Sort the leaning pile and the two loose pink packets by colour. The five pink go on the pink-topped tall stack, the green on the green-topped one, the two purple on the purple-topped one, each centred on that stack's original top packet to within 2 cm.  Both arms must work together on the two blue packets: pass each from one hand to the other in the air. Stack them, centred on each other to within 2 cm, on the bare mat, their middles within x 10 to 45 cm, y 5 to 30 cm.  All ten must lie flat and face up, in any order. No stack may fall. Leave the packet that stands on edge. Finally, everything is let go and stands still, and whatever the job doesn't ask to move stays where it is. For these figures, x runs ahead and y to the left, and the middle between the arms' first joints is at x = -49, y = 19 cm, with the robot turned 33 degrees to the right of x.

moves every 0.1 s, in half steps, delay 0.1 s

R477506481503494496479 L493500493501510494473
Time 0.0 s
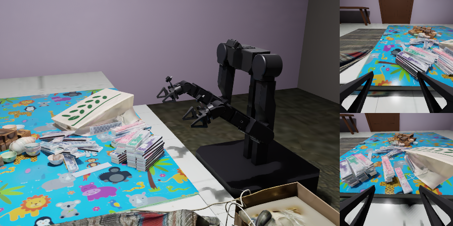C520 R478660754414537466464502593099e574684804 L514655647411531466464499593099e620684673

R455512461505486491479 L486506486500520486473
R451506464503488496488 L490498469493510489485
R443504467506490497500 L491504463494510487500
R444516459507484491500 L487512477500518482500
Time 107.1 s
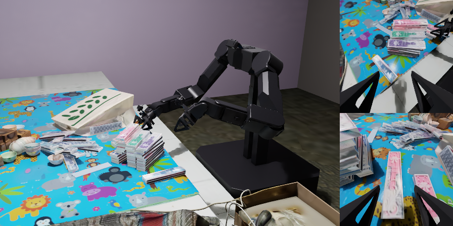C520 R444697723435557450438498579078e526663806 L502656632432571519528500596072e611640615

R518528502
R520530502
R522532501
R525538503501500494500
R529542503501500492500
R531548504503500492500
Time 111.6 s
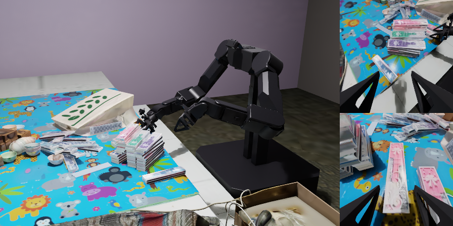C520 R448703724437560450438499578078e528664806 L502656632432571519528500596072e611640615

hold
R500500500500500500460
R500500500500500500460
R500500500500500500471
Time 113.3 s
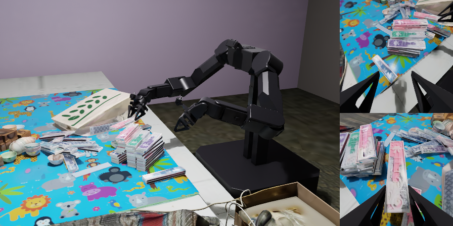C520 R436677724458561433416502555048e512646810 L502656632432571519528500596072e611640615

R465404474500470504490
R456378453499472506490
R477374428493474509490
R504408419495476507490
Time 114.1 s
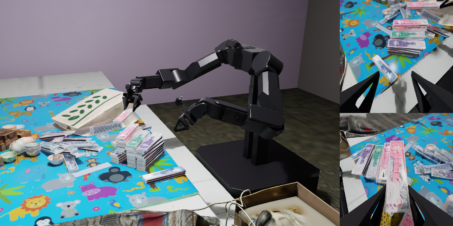C520 R437662706481564425404504527048e501631795 L502656632432571519528500596072e611640615

R524442420493496511490
R526460420493496511490
R527478428495496509490
R518482453497496506490
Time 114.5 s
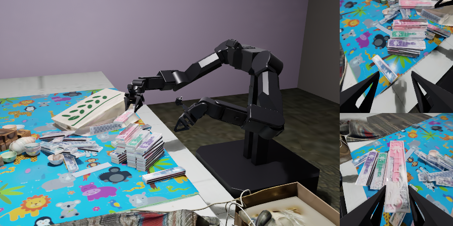C520 R441658693479561424404501527048e501632788 L502656632432571519528500596072e611640615

R511502474
R502514486
R505524489
R507530491
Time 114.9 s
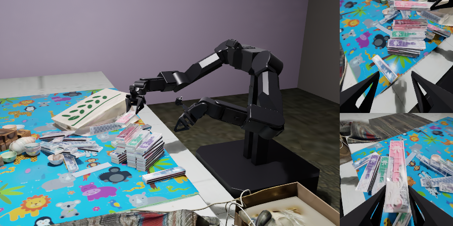C520 R443660688479560422403499526048e502633785 L502656632432571519528500596072e611640615

R505528493
R501520496
R500514496
R501514494
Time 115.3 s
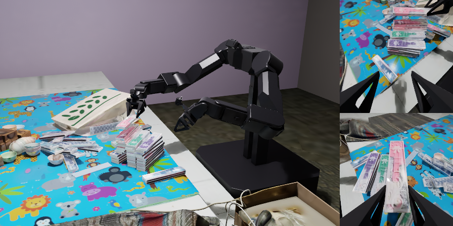C520 R443663687479560423403500526048e502634784 L502656632432571519528500596072e611640615

R501518494
R503516496
R502512498
R500506500
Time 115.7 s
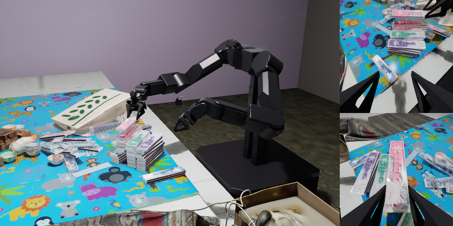C520 R444666686479560423403500526048e502634783 L502656632432571519528500596072e611640615

hold
hold
hold
R502510498
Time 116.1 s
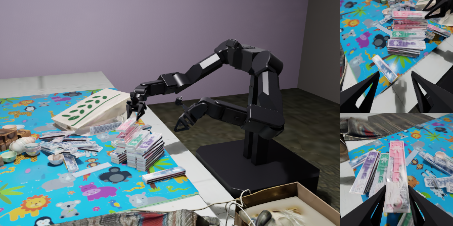C520 R443667687479560423403500526048e502634782 L502656632432571519528500596072e611640615

R502520498502500500490
R504526500
R502522500
R500520502
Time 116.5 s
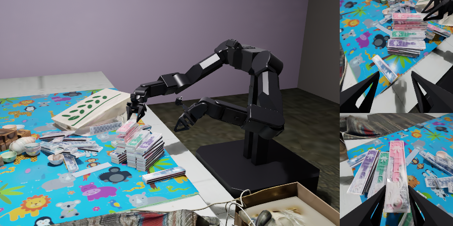C520 R444670686479561423403499526048e502634781 L502656632432571519528500596072e611640615

R500518502
R500520502
R502516500
R502514500
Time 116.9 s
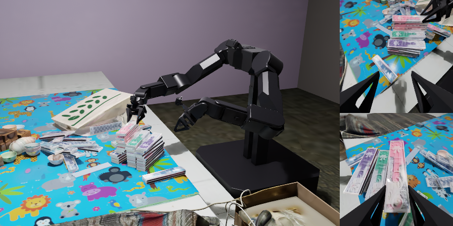C520 R443672686479561423403499526048e503635781 L502656632432571519528500596072e611640615

R502512500
R500508502
R500506502
R500504502
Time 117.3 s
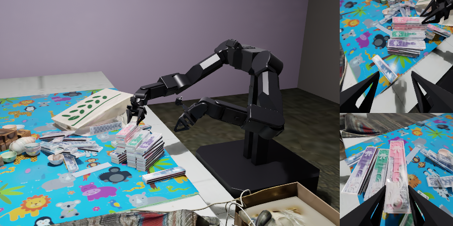C520 R444673686479561423403500526048e503635781 L502656632432571519528500596072e611640615

hold
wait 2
R502502500502500500529
R502502500502500500529
R502502500502500500522
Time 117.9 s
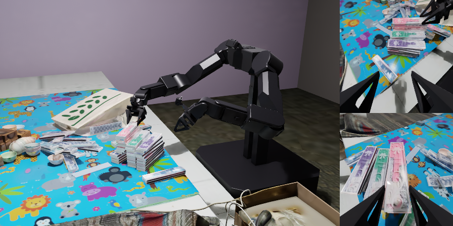C520 R444673686479561424403500526063e503635781 L502656632432571519528500596072e611640615

hold
hold
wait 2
R499466508498502500500
R494436519498508500500
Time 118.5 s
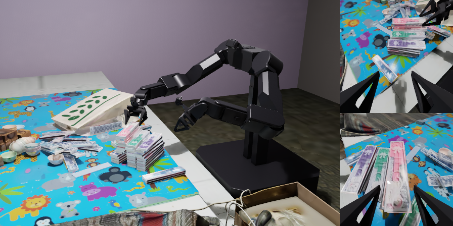C520 R444675687479564426404500527075e503636782 L502656632432571519528500596072e611640615

R488410546492516503500
R472410586493526505500
R480452601493526505500
R499486589495522505500
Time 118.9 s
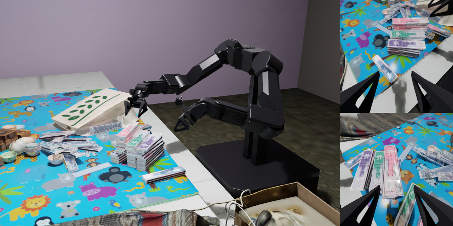C520 R441663699468563429409500542075e506640791 L502656632432571519528500596072e611640615

R510502567496516502500
R517512554495516505500
R511522555497520506500
R519536554499520504500
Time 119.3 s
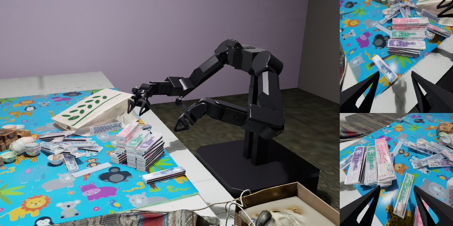C520 R444668708460562433414500552075e511648801 L502656632432571519528500596072e611640615

R518544548498520502500
R516540544497520504500
R511540543497518504500
R507548543498518502500
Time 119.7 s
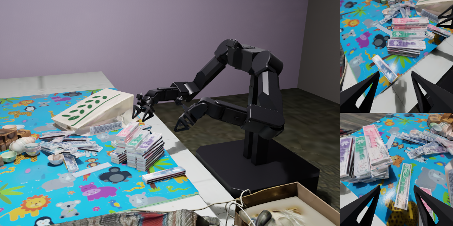C520 R449681716450561439423500564075e521658806 L502656632432571519528500596072e611640615

R501550544498522502500e544538511
R501546538498520502500e541534505
R503526522496512500500
R502518504496506500500
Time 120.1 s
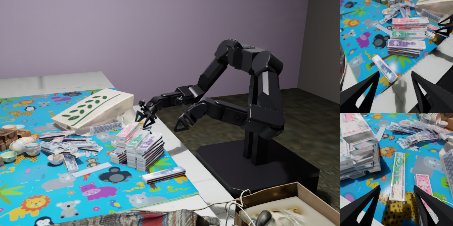C520 R449691723442562446431499572075e527663809 L502656632432571519528500596072e611640615

R493516507496508502500
R494526513500508500500
R496534515502508498500
R494526513500506498500
